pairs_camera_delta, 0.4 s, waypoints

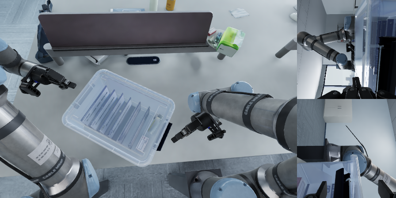R 104 159 596, -83 49 -26, 4 -41 -91, 79. L -317 -57 630, 94 32 -10, -4 42 91, 1. Camera 757, 4 -42 -91

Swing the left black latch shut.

R: position x=+0 y=+0 z=+0 rotation rx=-0.1 ry=-0.1 rz=+0.0 grip=+1 | L: position x=-10 y=+14 z=+39 rotation rx=+0.2 ry=+0.0 rz=-0.2 grip=+70
